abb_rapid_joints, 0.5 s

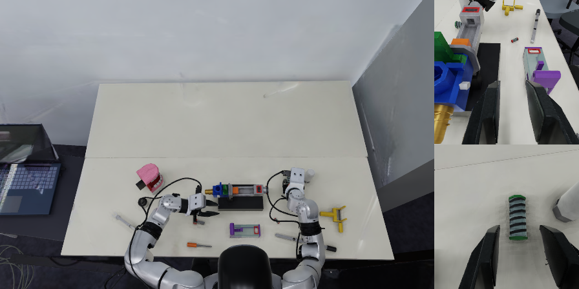R joints -34 -29 0 5 60 63 -38, 380 -222 44, 69 -12 -71, -17 -99 0, 38. L joints -45 66 -51 5 -53 -4 -62, 261 68 110, -3 -92 -38, -100 2 3, 23. Camera -9 57 1138, 45 0 -89, -2 -100 -1
T_ROB_R: MoveAbsJ [-33.9,-29.4,-0.4,5.0,59.7,63.2,-38.0], vmax, fine, tool0;
T_ROB_R: g_MoveTo 37.8;
T_ROB_L: MoveAbsJ [-45.0,66.3,-51.1,5.2,-52.7,-4.3,-61.8], vmax, fine, tool0;
T_ROB_L: g_MoveTo 23.2;

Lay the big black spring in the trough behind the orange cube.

T_ROB_R: MoveAbsJ [-36.1,-29.6,4.0,13.9,54.2,56.2,-30.5], vmax, fine, tool0;
T_ROB_R: g_MoveTo 38.6;
T_ROB_L: g_MoveTo 22.6;
